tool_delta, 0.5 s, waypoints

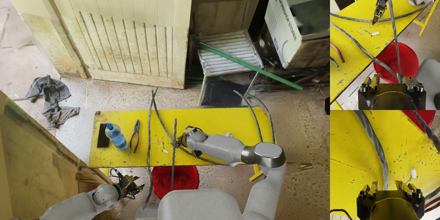R 29 1356 501, -35 88 31, -78 -9 -62, 43. L -147 1279 255, 39 84 37, 67 2 -74, 43. Camera 1912, -2 88 47, 100 2 0

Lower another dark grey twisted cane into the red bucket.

R500500508500500500501 L500500500500500500501
